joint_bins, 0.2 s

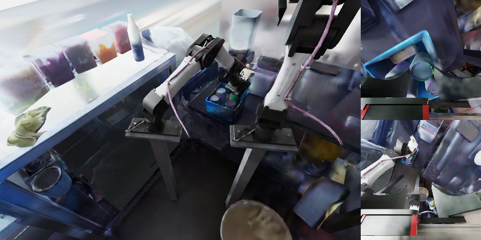R joints -12 85 111 -87 -5 -10, 274 -259 586, 49 -2 -87, -1 -100 1, 70. L joints -38 159 112 -14 10 11, 428 -161 121, 27 -44 -86, -80 -60 5, 63. Camera -423 -3 818, 65 16 -74, 16 -98 -7

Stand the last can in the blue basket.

128 128 128 128 128 128 206 127 131 131 128 128 127 62
